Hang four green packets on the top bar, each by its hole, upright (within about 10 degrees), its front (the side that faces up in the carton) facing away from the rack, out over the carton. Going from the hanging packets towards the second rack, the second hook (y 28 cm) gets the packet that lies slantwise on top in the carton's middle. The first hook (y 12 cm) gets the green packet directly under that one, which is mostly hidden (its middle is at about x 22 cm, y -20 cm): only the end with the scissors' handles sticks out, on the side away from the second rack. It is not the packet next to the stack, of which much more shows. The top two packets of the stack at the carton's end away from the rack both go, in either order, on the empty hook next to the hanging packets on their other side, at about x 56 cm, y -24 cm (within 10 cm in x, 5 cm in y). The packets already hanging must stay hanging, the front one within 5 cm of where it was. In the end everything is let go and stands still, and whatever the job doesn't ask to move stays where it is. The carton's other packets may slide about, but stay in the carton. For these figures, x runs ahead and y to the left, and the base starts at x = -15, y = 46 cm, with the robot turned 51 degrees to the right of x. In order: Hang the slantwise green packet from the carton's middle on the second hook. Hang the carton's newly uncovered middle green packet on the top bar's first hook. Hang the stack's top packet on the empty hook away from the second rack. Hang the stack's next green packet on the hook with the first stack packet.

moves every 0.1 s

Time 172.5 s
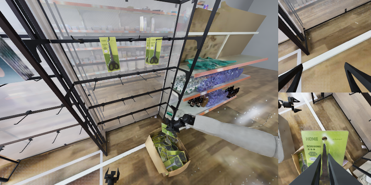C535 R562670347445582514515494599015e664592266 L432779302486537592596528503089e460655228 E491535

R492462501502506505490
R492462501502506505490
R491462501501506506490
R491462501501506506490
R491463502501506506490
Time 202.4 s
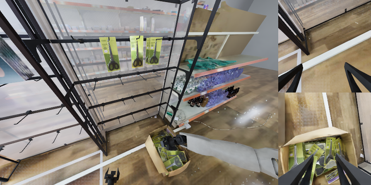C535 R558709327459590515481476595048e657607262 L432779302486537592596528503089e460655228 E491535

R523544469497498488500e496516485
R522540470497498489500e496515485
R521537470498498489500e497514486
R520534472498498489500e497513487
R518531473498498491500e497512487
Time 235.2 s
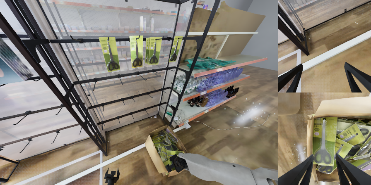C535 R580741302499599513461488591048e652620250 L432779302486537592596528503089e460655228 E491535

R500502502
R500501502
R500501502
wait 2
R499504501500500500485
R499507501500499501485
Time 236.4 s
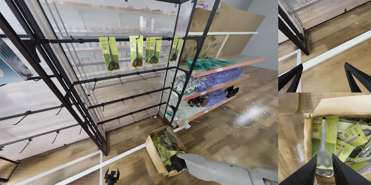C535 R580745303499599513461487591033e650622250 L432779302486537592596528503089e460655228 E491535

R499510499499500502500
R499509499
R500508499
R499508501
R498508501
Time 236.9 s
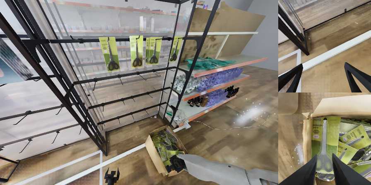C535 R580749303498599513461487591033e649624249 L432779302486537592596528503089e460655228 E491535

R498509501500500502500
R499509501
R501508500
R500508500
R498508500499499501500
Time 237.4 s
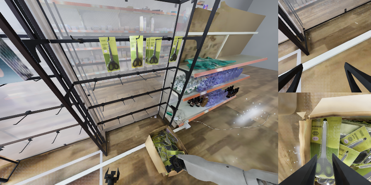C535 R580752303496599512460487591033e647625249 L432779302486537592596528503089e460655228 E491535

R498509500
R499509502
R499507503500500501500
R498507503
R499508503
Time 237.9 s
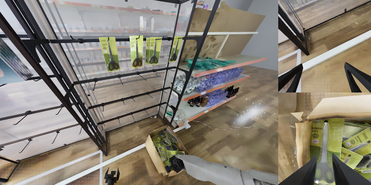C535 R580756304495599512460488591033e645627249 L432779302486537592596528503089e460655228 E491535

R499508502500500502500
R498508502
R499507501
R499507502
R498507502
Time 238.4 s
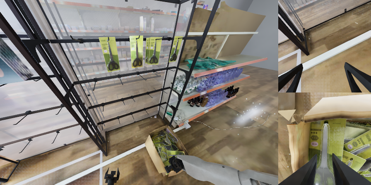C535 R579759304494599511460487591033e643629249 L432779302486537592596528503089e460655228 E491535

R499508502
R499507503
R499507503
R498507503
R498507504
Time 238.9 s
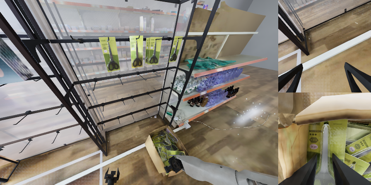C535 R579762304494599511460487591033e642630249 L432779302486537592596528503089e460655228 E491535

R498508504
R500500500
R500500500
hold
hold
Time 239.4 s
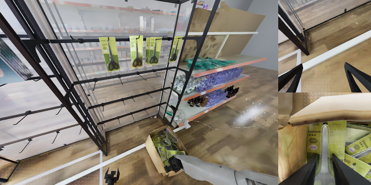C535 R579762305493599511461487591033e641631249 L432779302486537592596528503089e460655228 E491535

R500503501503500501500
R500504501505500502500
R500505501505500502491
R500506500504500501491
R500505501503500501470
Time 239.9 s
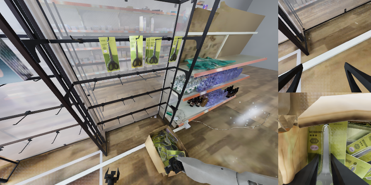C535 R579762304491598515462482591022e642631248 L432779302486537592596528503089e460655228 E491535

R500504503502500501475
R501504502502499500482
R501503502502499500482
R501503502502499500482
R508493509
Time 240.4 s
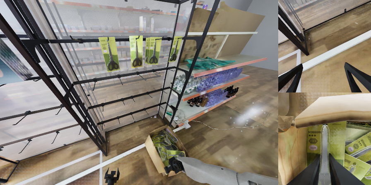C535 R579762305491598516462482591019e642631248 L432779302486537592596528503089e460655228 E491535

R514483516
R514469519
R518459520
R516450521
R513446517
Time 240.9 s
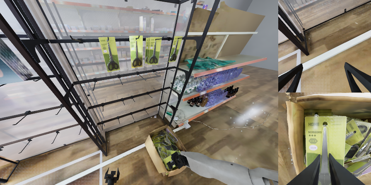C535 R583745310490598517460481590019e652620250 L432779302486537592596528503089e460655228 E491535

R508444511
R506443509
R503442509
R503442509
R503465507
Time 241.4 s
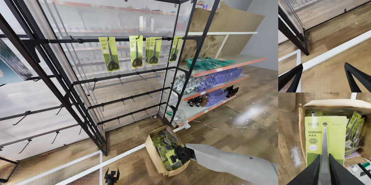C535 R584717314490598517460480589019e663605251 L432779302486537592596528503089e460655228 E491535

R503489504
R504501502
R499503498
R499502499
hold
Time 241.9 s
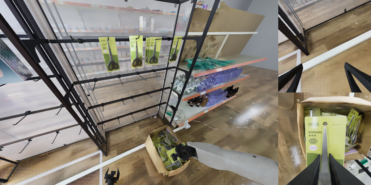C535 R586716315491598518460480590019e664602251 L432779302486537592596528503089e460655228 E491535

hold
R498481504501500500490
R495462507503501500490
R494451510504501501490
R501449518505503501490
R503451518504504502490
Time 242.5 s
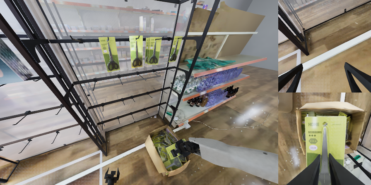C535 R582697318489597522463476590019e668595252 L432779302486537592596528503089e460655228 E491535

R502453515503504503490
R501453516503505504490
R502453518504505504490
R502454519504506504490
R503455519504506504490
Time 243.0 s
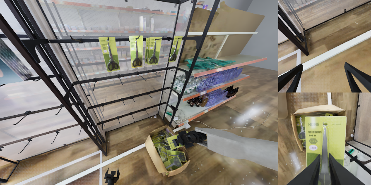C535 R581674325483595527474470592019e673582253 L432779302486537592596528503089e460655228 E491535

R503456520503507505490
R503456521503507506490
R504456522504507506490
R504456522504507506490
R504457522503508506490
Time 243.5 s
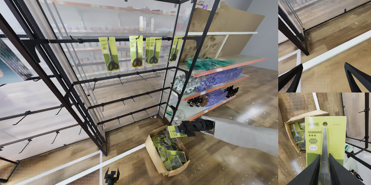C535 R581654334476592532489465593019e675572253 L432779302486537592596528503089e460655228 E491535

R504457523503508507490
R504458523504508507490
R505459523504508507490
R504459522503508508490
R505459523503508508490
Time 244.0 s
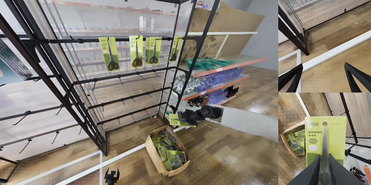C535 R581631345467586539509462592019e677562252 L432779302486537592596528503089e460655228 E491535

R505459524504508508490
R506459525504509508490
R506459525504509508490
R506459525504509508490
R506460525503508509490
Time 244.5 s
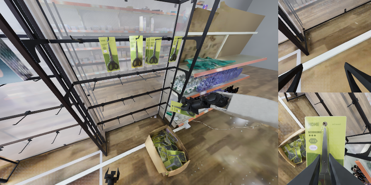C535 R581611356460578548529461588019e678557252 L432779302486537592596528503089e460655228 E491535

R505461524503508509490
R506461525504509509490
R505461525504508510490
R505461525504508510490
R505461525505509510490
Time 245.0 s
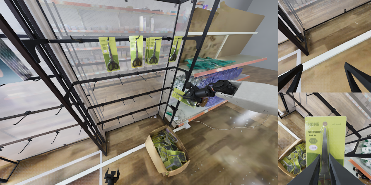C535 R584593367456570556546464581019e677556253 L432779302486537592596528503089e460655228 E491535

R504462524505508510490
R503464523504507511490
R504463525504508511490
R504462525504508511490
R503463524505507511490
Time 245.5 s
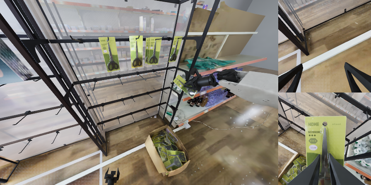C535 R585573380452556567565471570019e676560257 L432779302486537592596528503089e460655228 E491535

R503464524505507511490
R504465523505507512490
R504464524505507512490
R504465523505506512490
R503464524506506512490
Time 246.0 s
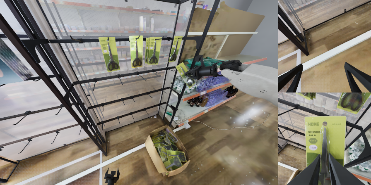C535 R587555391451541577578481560019e672566264 L432779302486537592596528503089e460655228 E491535

R502466523506506512490
R502466523507506512490e491511518
R502466522508505512490e491509517
R504464522508505512490
R505464522509505513490
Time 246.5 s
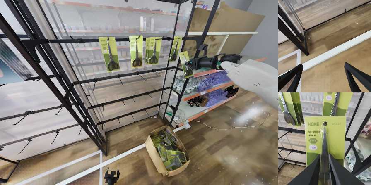C535 R589539403453521585586492550019e667572273 L432779302486537592596528503089e460655228 E491535

R501467521510504513490
R501472520510503512490
R502473519510503512490
R502483511506502507490
R500494504502500502490
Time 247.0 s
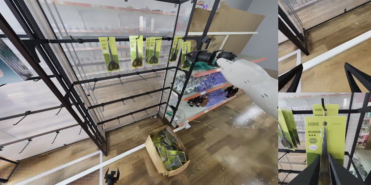C535 R588527411454501589589501546019e661579280 L432779302486537592596528503089e460655228 E491535

hold
R502498500
R502498500
R502499500
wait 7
R501488496497501500490
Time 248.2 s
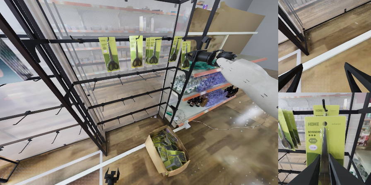C535 R588527411454503589589501546019e661578281 L432779302486537592596528503089e460655228 E491535

R501476493494501499490
R501463491494500499490
R502459490495500500490
R499474496496501500490
R495488502e498488507
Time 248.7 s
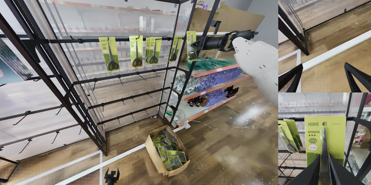C535 R590511407456512589590503544019e659573286 L432779302486537592596528503089e460655228 E491535

R494498506e501490503
R496504506
R501498502
R500497500
hold
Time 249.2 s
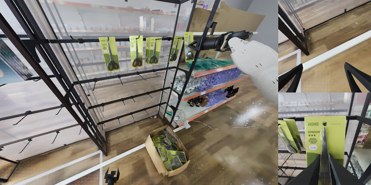C535 R588513409455513588589504545019e659570287 L432779302486537592596528503089e460655228 E491535

R498502501
R499502501
R499502500
R499502500
R499502500
R500502501
R500502500
hold
hold
R500502501
R500502500
hold
hold
R500502501
R500502500
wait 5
R499502502
R498503503
R498503503
R498502503e503493499
R497502503e503492498
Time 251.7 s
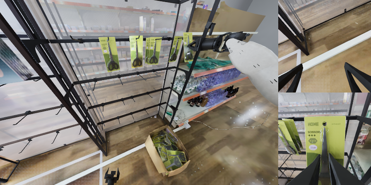C535 R588513410455512589589504544019e659570287 L432779302486537592596528503089e460655228 E491535

R499499502
R502494501
R501495501
R499500502
R499502503e502494499
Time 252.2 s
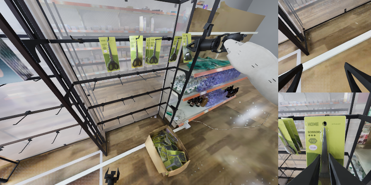C535 R586514412455513589589504545019e659569287 L432779302486537592596528503089e460655228 E491535

R499501503e502493499
R499499502
R501497501
R500499502
R499502503
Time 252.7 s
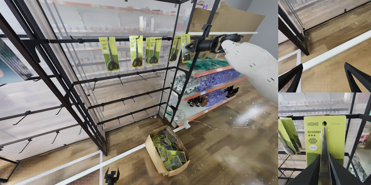C535 R586515413456513589590504544019e659567288 L432779302486537592596528503089e460655228 E491535

R498503504
R498504505e501496501
R497504505e500495501
R498502505
R498503505
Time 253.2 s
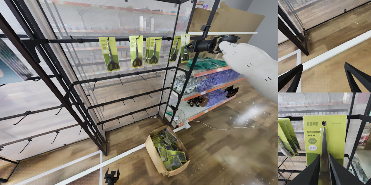C535 R585516416456511589590503544019e658566289 L432779302486537592596528503089e460655228 E491535

R498501506
R496502507
R497501505
R499500502
hold
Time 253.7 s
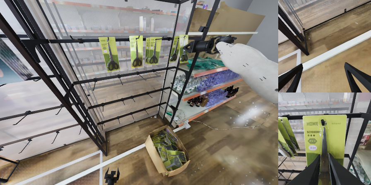C535 R584517418456513589590504544019e657567290 L432779302486537592596528503089e460655228 E491535

hold
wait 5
R497501505502500501490
R495502510504500502490
R494504513507500503490
R493506513510500504490
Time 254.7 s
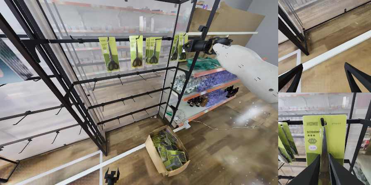C535 R583514421456503590590503544019e655568292 L432779302486537592596528503089e460655228 E491535

R494509513512500505490
R494512512512500505490
R495511511511500505490
R495510509509500505490
R496509508508500504490
